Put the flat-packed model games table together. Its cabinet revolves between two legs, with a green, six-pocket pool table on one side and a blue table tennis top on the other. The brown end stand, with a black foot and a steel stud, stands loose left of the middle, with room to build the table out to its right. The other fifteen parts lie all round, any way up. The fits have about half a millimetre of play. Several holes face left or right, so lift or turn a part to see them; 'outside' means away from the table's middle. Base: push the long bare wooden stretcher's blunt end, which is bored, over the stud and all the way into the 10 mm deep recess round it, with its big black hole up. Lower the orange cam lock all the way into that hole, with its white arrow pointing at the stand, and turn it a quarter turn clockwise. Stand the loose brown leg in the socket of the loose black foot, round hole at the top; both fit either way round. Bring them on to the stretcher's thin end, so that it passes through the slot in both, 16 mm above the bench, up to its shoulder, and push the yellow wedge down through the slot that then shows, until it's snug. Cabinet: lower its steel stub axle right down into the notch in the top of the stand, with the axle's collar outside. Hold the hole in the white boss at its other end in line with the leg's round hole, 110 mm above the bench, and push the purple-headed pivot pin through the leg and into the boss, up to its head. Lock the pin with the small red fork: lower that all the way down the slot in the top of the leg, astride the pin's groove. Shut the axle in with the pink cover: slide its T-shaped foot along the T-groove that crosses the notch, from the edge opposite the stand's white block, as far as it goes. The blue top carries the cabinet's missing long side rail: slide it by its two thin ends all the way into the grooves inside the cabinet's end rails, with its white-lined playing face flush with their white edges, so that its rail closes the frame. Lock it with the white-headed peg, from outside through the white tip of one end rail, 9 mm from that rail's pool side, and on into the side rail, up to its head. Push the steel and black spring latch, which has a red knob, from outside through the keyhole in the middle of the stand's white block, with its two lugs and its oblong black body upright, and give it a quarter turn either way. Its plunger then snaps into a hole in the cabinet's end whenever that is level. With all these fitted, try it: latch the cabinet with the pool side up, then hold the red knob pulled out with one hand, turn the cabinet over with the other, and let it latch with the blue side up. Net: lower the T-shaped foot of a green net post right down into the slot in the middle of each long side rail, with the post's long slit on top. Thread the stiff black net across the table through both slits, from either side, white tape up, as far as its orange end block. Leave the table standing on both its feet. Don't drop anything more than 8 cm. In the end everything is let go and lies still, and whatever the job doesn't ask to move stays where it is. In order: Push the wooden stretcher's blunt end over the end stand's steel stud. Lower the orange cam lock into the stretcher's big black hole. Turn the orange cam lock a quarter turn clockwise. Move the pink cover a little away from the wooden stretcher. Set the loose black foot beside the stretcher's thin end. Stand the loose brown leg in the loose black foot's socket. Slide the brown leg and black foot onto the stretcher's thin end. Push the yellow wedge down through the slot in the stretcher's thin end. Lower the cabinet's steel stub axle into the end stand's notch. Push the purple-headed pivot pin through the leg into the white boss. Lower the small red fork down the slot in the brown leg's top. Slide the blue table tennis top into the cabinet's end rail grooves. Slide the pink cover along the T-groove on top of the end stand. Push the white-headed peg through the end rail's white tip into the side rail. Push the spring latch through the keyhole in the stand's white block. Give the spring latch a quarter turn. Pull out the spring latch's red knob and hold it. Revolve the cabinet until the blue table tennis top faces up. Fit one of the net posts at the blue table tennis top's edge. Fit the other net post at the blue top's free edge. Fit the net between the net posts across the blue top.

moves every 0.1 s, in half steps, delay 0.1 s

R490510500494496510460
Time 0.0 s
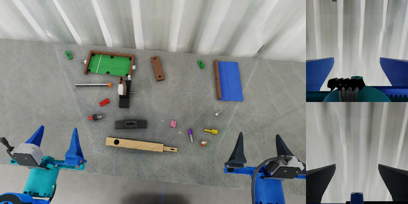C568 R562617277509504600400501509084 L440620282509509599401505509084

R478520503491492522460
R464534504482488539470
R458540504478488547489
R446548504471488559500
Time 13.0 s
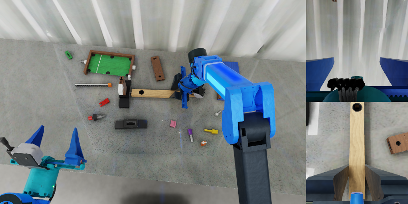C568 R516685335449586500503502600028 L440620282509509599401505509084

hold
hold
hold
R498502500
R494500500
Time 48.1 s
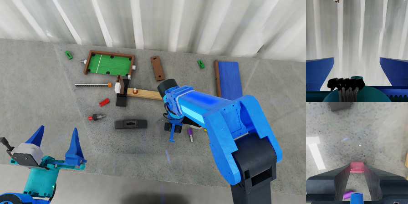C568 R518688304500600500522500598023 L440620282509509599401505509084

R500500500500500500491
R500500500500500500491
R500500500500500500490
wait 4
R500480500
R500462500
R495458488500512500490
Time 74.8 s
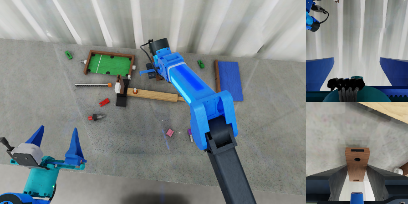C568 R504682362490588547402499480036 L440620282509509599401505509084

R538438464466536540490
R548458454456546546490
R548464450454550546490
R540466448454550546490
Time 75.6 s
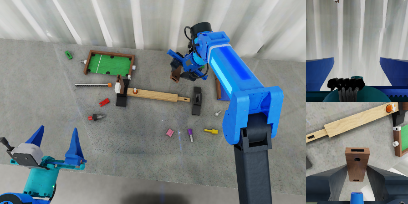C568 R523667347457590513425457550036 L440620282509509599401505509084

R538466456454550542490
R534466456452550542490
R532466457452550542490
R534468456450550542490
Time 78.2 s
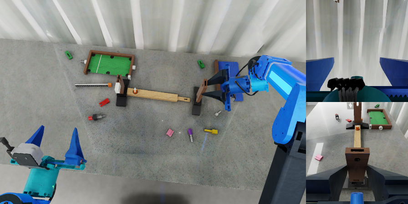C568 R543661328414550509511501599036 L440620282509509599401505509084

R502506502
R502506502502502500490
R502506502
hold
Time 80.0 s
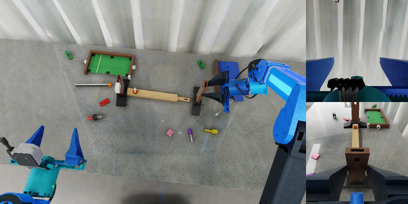C568 R544664329414549512514499599036 L440620282509509599401505509084

R502506500
R500504500
hold
hold
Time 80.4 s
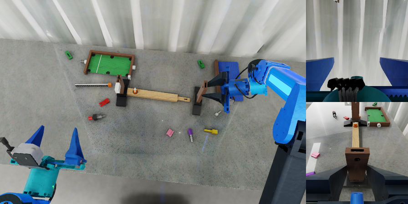C568 R544665329414550512514500599036 L440620282509509599401505509084

hold
R500506500
R500512500
R498516500
R498516500
R498510498
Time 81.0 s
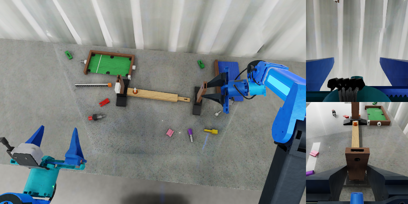C568 R544667329414550512514499599036 L440620282509509599401505509084

R498512498
R498514498
R498512498
R498504498
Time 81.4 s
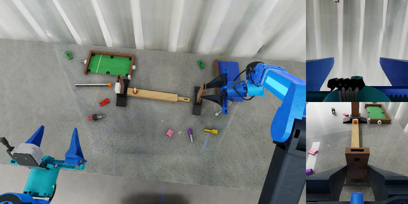C568 R544669329414550512514499599036 L440620282509509599401505509084

hold
hold
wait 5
R500502498500500498514
R500502498500500498510
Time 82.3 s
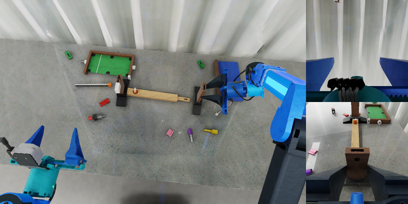C568 R544669329414550512514499599037 L440620282509509599401505509084

R500500500500500498506
R502496502
R502496502
R502496502
R502496502
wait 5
R518490497 L512492509498508504460
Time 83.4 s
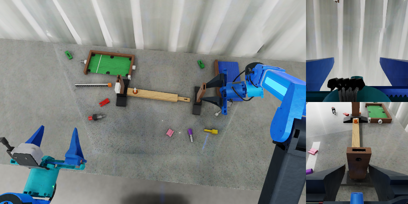C568 R544669328415550512514499599045 L440620282509509599401505509084

R536480494 L523482519496516506460
R540476494497500486500 L546486534495530512468
R534480493495500470500 L560498545495540518487
R520502497492498448500 L579520559491552522500
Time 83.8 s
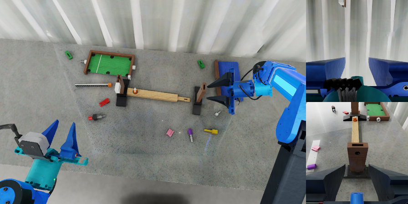C568 R551665328419558512514499599045 L446621288523519595403501523039

R512528499489498436500 L591528566493560524500
R508560500487500438500 L595538568493564526500
R512572499490500448500 L593542568495564526500
R514568499492502460500 L591554564493564526500
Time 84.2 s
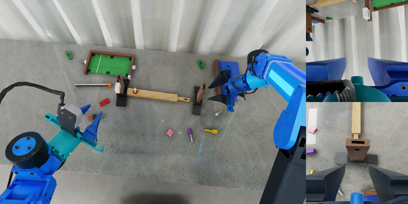C568 R551672328445584506511500599045 L463631301553535578419492559038

R512562501495502468500 L591562560489562527500
R508542500495502480500 L587572556487560525500
R506524498498500490500 L584580552485560525500
R502510498 L580586547483560525500
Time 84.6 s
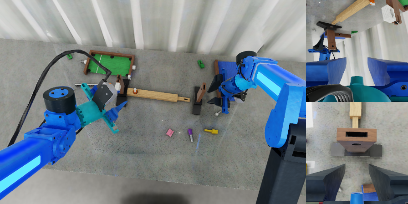C568 R553679328457590505512500599045 L479643315571550551448487585038

R502510498 L580588543483558525500
R502508498 L576594539481556523500
R502508498 L574598535481556523500
R500508498 L565598529481552521500
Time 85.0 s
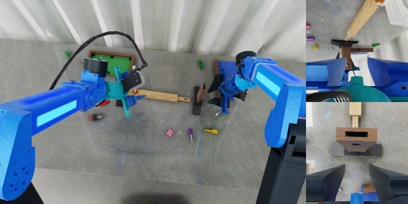C568 R553679328458590505512501599045 L492657325574563524478489597038

R500504498 L559594523481546519500
L545582512483536515500
L534574505484530511500
L520564499488520509500
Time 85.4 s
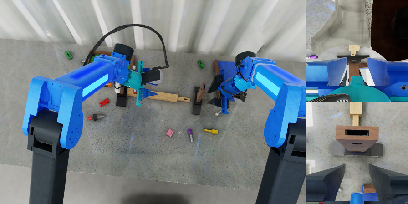C568 R553680328458591504512501599045 L503672333570572500505495600038

L512558493490514506500
L504538490492508504500
L501522488492504502500
L500512490
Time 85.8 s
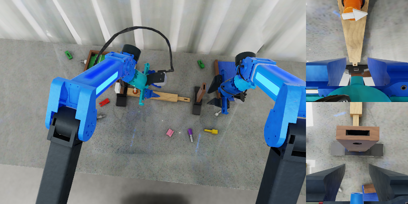C568 R553680328458591504512501599045 L505679334567574492513498599038

L500510490
L499514488
L499514488
L500510490
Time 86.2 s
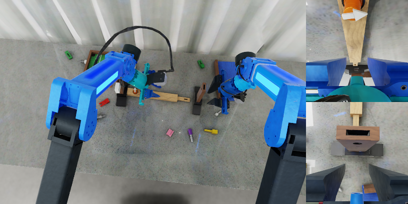C568 R553680328458591504512501599045 L505680334567574492513499599038

L502504494
L502502496
hold
hold
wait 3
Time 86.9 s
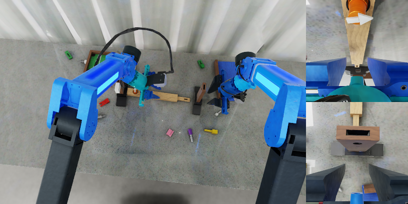C568 R553680328458591504512501599045 L505680333567574490514501599038

R500500502500500500476 L506502500
R500500502500500500476 L512506499502502498500
R500500500500500500487 L520514499
L524518503
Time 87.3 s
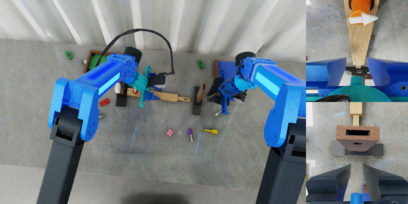C568 R553680328458591504512501599023 L506682332567574489515501599038

L516512505
R496508502 L512506505
R492516502 L510506508
R490518502 L508506506
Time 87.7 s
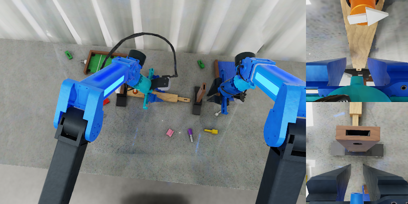C568 R552681328458591504511501599022 L510685331567573489515501599038

R492516502 L504502506
R494514500 L500498508
R494514500 L500498506
R494514500 L500496506
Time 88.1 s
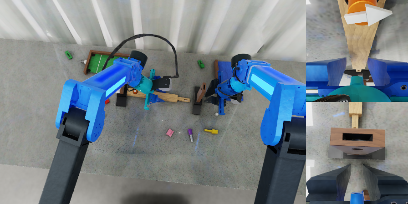C568 R551683328458591504511501599022 L510685331567573489515501599038

R494514500 L498498506
R496510500 L498498506
R498506498 L498498504
hold
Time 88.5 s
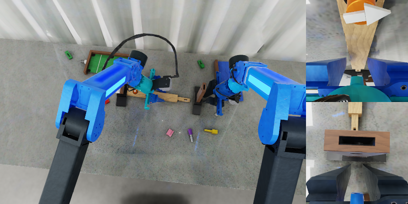C568 R550685328458591504511500599022 L511685332567573489515501599038

hold
hold
L500500500500500500479
L500500500500500500479
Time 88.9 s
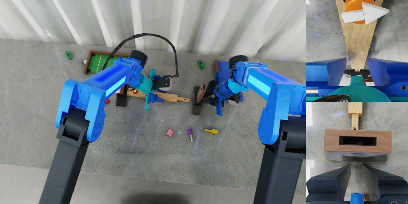C568 R550685328458591504512501599022 L511685332567573489515501599034

L500500500500500500488
L500500500500500500490
L500500500500500500490
L500500500500500500490
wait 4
L500498502500498498490
L500494504
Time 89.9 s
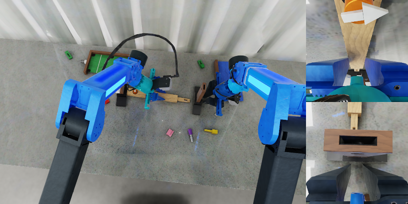C568 R550685328458591504512501599022 L511685332568573490515500599028

L500492504498498494490
L500490504498496494490
L502490504500498494490
L502494500
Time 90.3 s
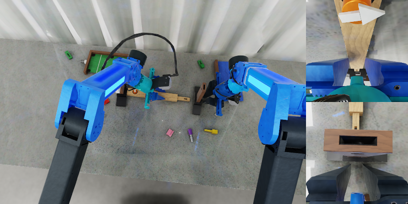C568 R550685328458591504512501599022 L510685333569572491513500599028

L502494500
L502494500
L502494500
L502494500
